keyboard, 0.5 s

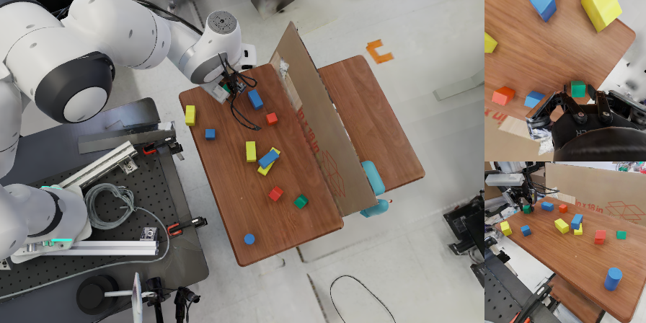R -44 1011 513, 0 100 0, -76 0 66, 55. Camera 1029, 0 97 25, 100 0 0

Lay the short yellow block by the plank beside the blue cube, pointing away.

> d10 r67 s26 q6 z8
